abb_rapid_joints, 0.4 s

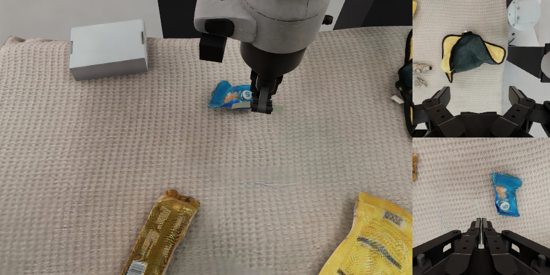R joints 2 7 12 -144 -2 151 72, 449 -129 94, 0 0 -100, -98 18 0, 2. L joints 0 -41 -1 -153 -1 113 45, 331 241 309, 1 0 -100, -100 0 -1, 85. Camera 740 -206 549, -45 0 -89, 0 100 0
T_ROB_R: MoveAbsJ [2.5,6.8,11.9,-144.2,-2.4,150.6,72.1], vmax, fine, tool0;
T_ROB_R: g_MoveTo 2.2;
T_ROB_L: MoveAbsJ [-0.2,-40.9,-1.0,-153.3,-1.0,112.7,44.6], vmax, fine, tool0;
T_ROB_L: g_MoveTo 84.9;

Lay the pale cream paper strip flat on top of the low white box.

T_ROB_R: MoveAbsJ [-1.4,2.4,10.7,-143.9,2.4,138.9,59.8], vmax, fine, tool0;
T_ROB_R: g_MoveTo 0.0;
